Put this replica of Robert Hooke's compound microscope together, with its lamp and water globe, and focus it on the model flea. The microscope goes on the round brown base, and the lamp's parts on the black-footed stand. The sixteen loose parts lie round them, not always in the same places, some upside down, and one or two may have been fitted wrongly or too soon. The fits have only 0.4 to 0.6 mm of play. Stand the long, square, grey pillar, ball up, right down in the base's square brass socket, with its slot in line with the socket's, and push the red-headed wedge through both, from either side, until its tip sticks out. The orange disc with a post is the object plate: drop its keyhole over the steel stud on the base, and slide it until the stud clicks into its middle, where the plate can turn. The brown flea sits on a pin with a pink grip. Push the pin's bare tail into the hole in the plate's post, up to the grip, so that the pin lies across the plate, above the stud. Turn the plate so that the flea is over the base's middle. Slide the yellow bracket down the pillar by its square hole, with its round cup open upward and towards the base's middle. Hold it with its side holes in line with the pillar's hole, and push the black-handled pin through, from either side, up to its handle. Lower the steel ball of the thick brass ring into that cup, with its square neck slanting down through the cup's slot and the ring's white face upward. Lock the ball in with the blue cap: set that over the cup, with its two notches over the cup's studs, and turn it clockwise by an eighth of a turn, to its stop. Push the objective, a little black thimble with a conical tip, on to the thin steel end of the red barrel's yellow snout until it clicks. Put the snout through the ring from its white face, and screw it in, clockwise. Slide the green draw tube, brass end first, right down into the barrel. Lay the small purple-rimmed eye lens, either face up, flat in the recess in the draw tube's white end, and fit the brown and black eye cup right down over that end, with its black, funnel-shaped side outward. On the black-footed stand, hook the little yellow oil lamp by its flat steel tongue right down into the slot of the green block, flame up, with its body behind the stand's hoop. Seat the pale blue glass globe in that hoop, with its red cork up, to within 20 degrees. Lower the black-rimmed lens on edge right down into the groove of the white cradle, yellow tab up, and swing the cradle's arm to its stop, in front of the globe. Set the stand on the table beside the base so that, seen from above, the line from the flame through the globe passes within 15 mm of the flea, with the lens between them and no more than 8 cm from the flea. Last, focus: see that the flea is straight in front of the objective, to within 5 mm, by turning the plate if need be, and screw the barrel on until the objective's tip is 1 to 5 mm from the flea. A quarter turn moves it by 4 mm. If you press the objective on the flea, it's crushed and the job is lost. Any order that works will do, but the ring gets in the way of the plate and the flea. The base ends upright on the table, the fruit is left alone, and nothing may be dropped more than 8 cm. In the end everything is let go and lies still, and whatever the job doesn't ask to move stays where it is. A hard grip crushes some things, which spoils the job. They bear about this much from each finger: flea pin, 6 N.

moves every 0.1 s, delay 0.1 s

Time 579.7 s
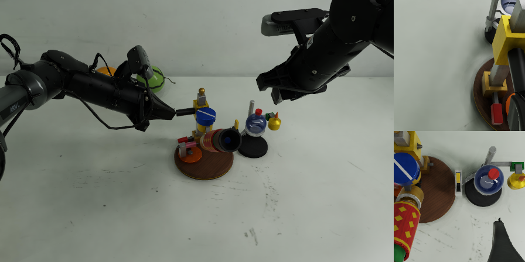C542 R540584365484586549595500530025 L491607379580556522527500404000

L480506495496493498500
L479504497496491498500
L479502499496490498500
L479499502498492499500
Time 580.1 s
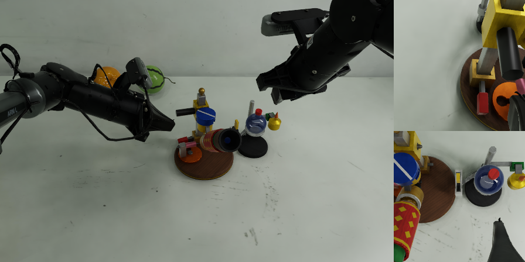C542 R540584365484586549595500530025 L490611375580556521530493405000

L480498502499493499500
L481498502499493499500
L481499501498493499500
L481500501498492499500
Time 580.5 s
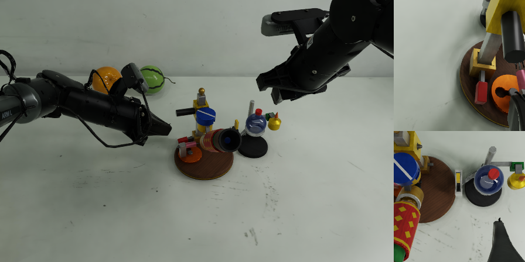C542 R540584365484586549595500530025 L489613374580556523535489407000

L482500501498493499500
L483498503499494499500
L484496504500495500500
L484494505501496500500
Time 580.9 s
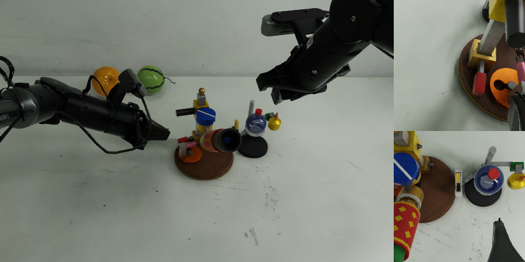C542 R540584365484586549595500530025 L488615373579556525539485409000

L484493505501497500500
L484493505502497500500
L485493504502497500500
L488494503
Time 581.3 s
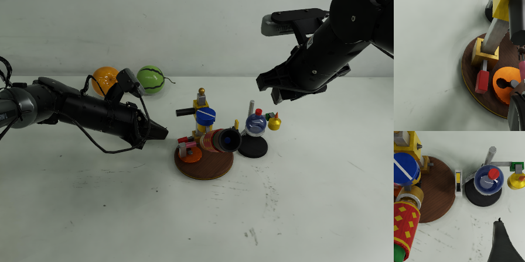C542 R540584365484586549595500530025 L486614373579556526540485410000

L493497502
L497499501
hold
hold
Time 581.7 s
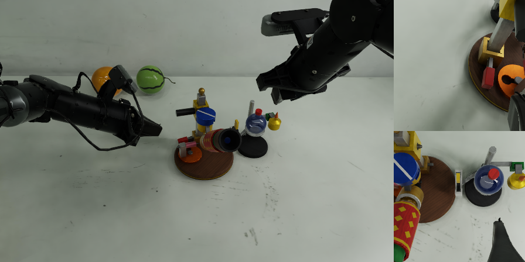C542 R540584365484586549595500530025 L484613374578555528542486410000

hold
hold
hold
hold
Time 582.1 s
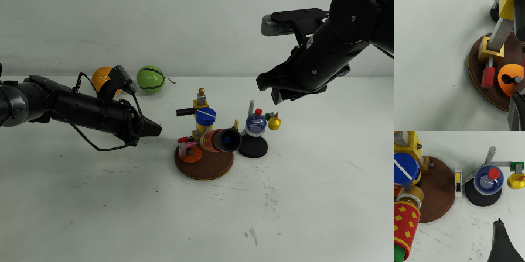C542 R540584365484586549595500530025 L484613374578555528542486410000

hold
hold
hold
hold
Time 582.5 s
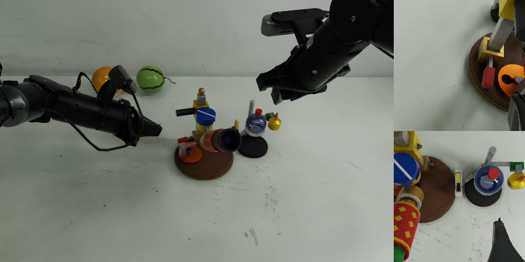C542 R540584365484586549595500530025 L484613374578555528542486410000

hold
hold
hold
hold
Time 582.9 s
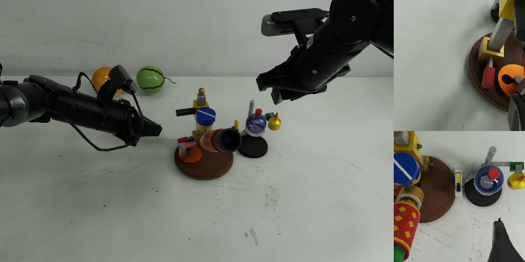C542 R540584365484586549595500530025 L484613374578555528542486410000

done
